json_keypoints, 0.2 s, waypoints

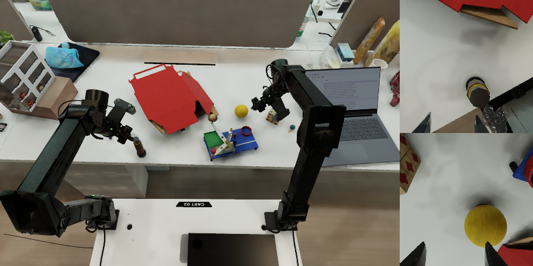R 437 -255 97, 22 21 -95, -60 80 4, 49. L 264 259 150, 35 -22 -91, -50 -86 1, 36. Camera -177 4 869, 53 -1 -85, 0 -100 2
{"right": {"points": [411.4, -279.9, 211.3, 458.0, -282.8, 95.4, 416.6, -227.4, 98.0]}, "left": {"points": [221.8, 284.8, 259.2, 250.2, 234.5, 150.4, 278.3, 282.9, 149.8]}}

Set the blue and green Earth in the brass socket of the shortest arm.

{"right": {"points": [399.7, -344.1, 222.1, 431.1, -350.1, 101.9, 401.4, -291.9, 109.2]}, "left": {"points": [240.8, 323.5, 258.3, 282.2, 285.9, 148.8, 294.6, 338.0, 148.7]}}
